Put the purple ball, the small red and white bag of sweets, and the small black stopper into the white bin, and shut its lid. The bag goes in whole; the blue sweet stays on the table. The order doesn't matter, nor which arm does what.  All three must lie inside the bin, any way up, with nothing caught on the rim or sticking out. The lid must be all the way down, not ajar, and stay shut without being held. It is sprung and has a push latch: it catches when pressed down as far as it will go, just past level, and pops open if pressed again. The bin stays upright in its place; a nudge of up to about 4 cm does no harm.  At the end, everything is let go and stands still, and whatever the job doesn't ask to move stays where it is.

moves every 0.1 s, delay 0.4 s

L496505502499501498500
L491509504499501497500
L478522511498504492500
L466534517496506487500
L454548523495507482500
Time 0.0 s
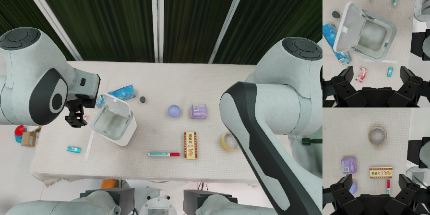C567 R563648302498600495497495400085e560560187 L439647307500600497495497400085e434560192

L447557527494508479500
L444560532493508478500
L442561535493509479500
L441562537494510479500
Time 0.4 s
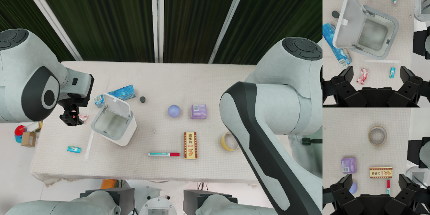C567 R563648302498600495497495400085e560560187 L432653310509599495490496401085e432558200

L441562539495510479500
L442564539495510479500
L442564538494511479500
L443564536495511479500
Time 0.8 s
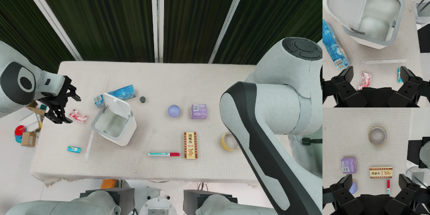C567 R563648302498600495497495400085e560560187 L415669317531594489482495402085e428554224

L445565535495511478500
L455560530496509480500
L465555526497508481500
L479542519498506485500
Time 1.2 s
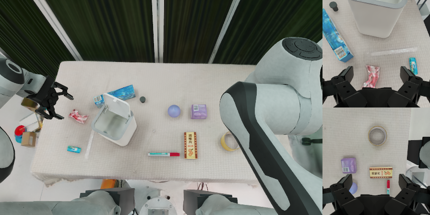C567 R563648302498600495497495400085e560560187 L401684325547587484474496403085e426559253

L489530515499505488500
L495515511500503492500
L499504508501502495500
L501498506501501496500
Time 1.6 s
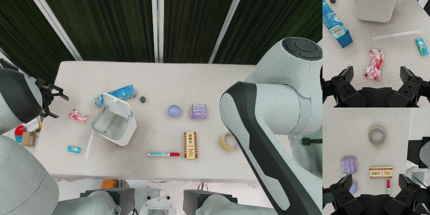C567 R563648302498600495497495400085e560560187 L387702332561576476466497406085e417577281

L502496504501501496500
L502497502501500496500
L502498501501500497500
hold
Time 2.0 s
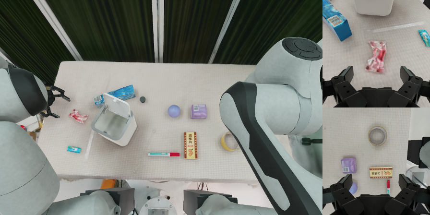C567 R563648302498600495497495400085e560560187 L386707335563573474464498407085e413585287

hold
hold
hold
hold
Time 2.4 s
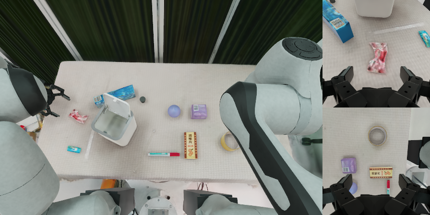C567 R563648302498600495497495400085e560560187 L386706335564572474464499407085e413585287

hold
hold
hold
hold
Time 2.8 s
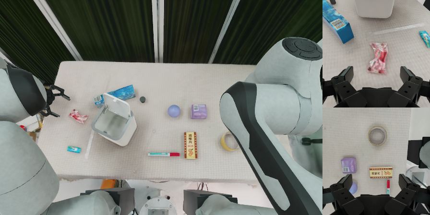C567 R563648302498600495497495400085e560560187 L386706335565572474464500407085e412585287

L504504498500500500483
L509508496500500500483
L516514492500500500486
L522520489
L522522489
L519522489
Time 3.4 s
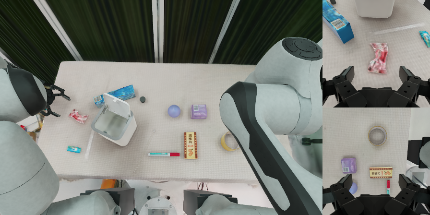C567 R563648302498600495497495400085e560560187 L387707335565572474464500407072e413585287

L515518491
L512515493
L508510495501500503500
L505507496501500503500
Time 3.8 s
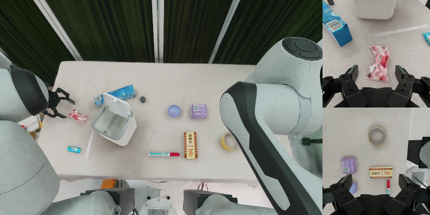C567 R563648302498600495497495400085e560560187 L392711333567570474463500407068e413586288

L503505497501500503500
L502504497502500503500
L501504497502500503500
L502502497
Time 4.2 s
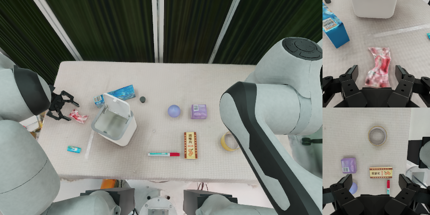C567 R563648302498600495497495400085e560560187 L395714332567570473463499407068e414586288

L502499497
L502497498
L501495499
L499495499
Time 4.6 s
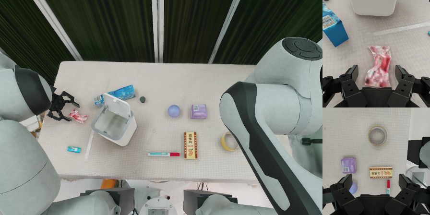C567 R563648302498600495497495400085e560560187 L395716332565571474463500407068e414586288

L499497500
hold
hold
L500502500
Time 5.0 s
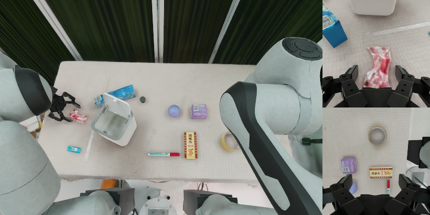C567 R563648302498600495497495400085e560560187 L396715331565572474463500407068e415585288

L500502500
L500503500
L499504500
L499504500
L499504501
L499504501
L499504501
L499504501
L499503501
L499502502
L499501502
L499500503
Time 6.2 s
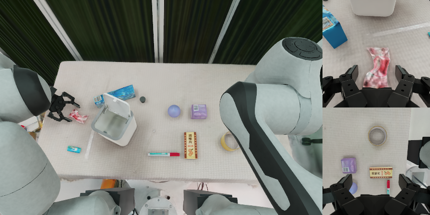C567 R563648302498600495497495400085e560560187 L395715331565572475463500407068e415584287

L499499503
L499499502
hold
hold
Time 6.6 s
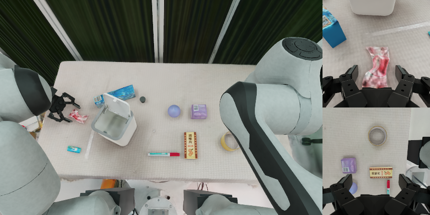C567 R563648302498600495497495400085e560560187 L395716331565572475463500407068e415585287

hold
hold
L501500500499500499460
L501499500499500499460
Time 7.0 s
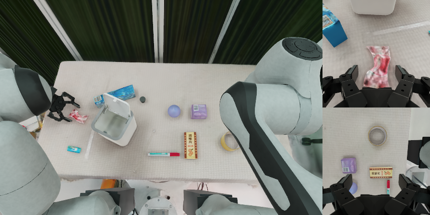C567 R563648302498600495497495400085e560560187 L395716331564572475463500407068e415585288

L501499500499500499460
L500499499499500499460
L500498499499500499460
L500499498499499499460
L500499499499499500460
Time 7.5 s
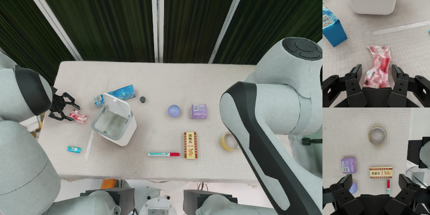C567 R563648302498600495497495400085e560560187 L395716331564572474463500407045e415585288

L500499499500499500460
hold
hold
hold
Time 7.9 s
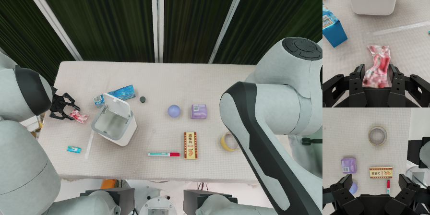C567 R563648302498600495497495400085e560560187 L395716331565572474463500407044e415585288

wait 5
L500492500503502501490
L500485500505505502490
L503465497513512503490
L505448493520520505490
L513431483526528508490
L520420475530532511490
L532419465531536512490
L541421456531538512490
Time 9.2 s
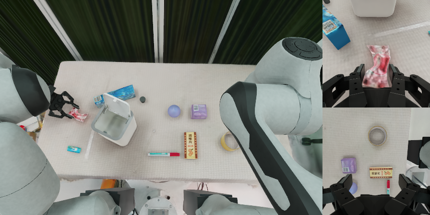C567 R563648302498600495497495400085e560560187 L395710333563574476458507410044e417580282

L548428449530539512490
L551434446529540512490
L554439447528541513490
L557442449527542513490
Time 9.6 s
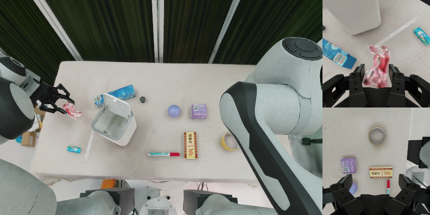C567 R563648302498600495497495400085e560560187 L400687329549585480431523432044e423563261

L565453459525543514490
L573462468524544515490
L577479482521544516490
L578493493519543517490e485518447
